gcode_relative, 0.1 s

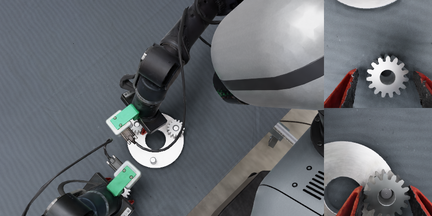R 313 83 36, 3 34 -94, 99 -11 -1, 42. L 227 225 24, 2 -34 -94, -100 -6 0, 62. Camera 122 193 805, 22 -22 -95, -70 -71 0

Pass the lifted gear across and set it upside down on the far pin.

T1 G91 G1 X0.0 Y0.0 Z-0.9 A0.0 B0.0 C0.0 S27.9
T2 G91 G1 X0.0 Y-0.3 Z-0.2 A0.0 B0.0 C0.0 S62.1
